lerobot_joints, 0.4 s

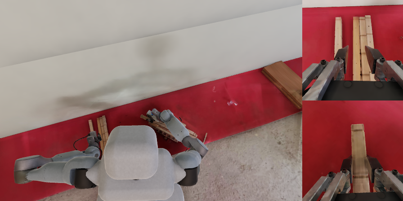R joints -37 66 -17 66 5 -27 -36, 516 -52 59, 28 50 -82, 87 -49 0, 24. L joints 50 -18 46 -113 -81 -20 -50, 355 359 152, 69 17 -71, 24 -97 0, 30. Camera -93 -44 1509, 48 -3 -88, -3 -100 2
{"right_j1.pos": -37.0, "right_j2.pos": 65.6, "right_j3.pos": -16.8, "right_j4.pos": 65.7, "right_j5.pos": 5.4, "right_j6.pos": -26.7, "right_j7.pos": -36.4, "right_grip.pos": 24, "left_j1.pos": 50.4, "left_j2.pos": -17.8, "left_j3.pos": 46.3, "left_j4.pos": -112.5, "left_j5.pos": -80.5, "left_j6.pos": -20.1, "left_j7.pos": -49.5, "left_grip.pos": 30}

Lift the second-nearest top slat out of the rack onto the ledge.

{"right_j1.pos": -37.3, "right_j2.pos": 62.5, "right_j3.pos": -14.6, "right_j4.pos": 75.6, "right_j5.pos": 7.3, "right_j6.pos": -32.7, "right_j7.pos": -37.6, "right_grip.pos": 0, "left_j1.pos": 50.4, "left_j2.pos": -17.8, "left_j3.pos": 46.3, "left_j4.pos": -112.5, "left_j5.pos": -80.5, "left_j6.pos": -20.1, "left_j7.pos": -49.5, "left_grip.pos": 29}
